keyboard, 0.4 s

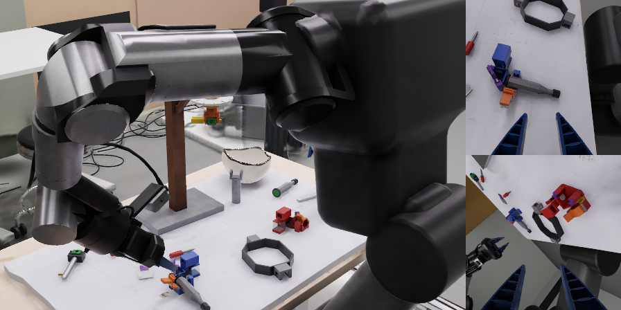R 205 611 1396, -54 53 -66, 75 66 -8, 38. L -124 651 996, 53 70 47, 75 -13 -65, 30. Camera 768, 0 40 92, 100 0 0

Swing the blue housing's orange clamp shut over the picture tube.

L> a7 f20 w8 k7 e8 j11 x1
